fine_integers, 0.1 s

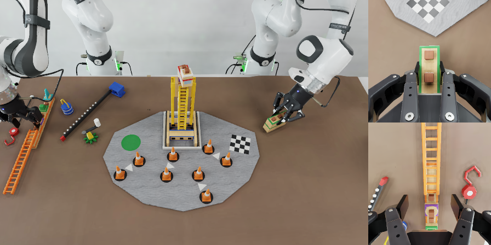R 477 -579 82, -1 1 -100, -3 -100 -1, 71. L 440 366 65, 23 -45 -86, -89 -45 0, 32. Camera 1055 -45 890, -59 4 -81, 3 100 3
47737,-57921,8206,-31351,509,129,7099,43952,36641,6501,23773,-14660,6432,3240

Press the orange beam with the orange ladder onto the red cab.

48193,-58124,5015,-31375,481,14,7122,43152,35472,9387,24192,-15373,5877,0
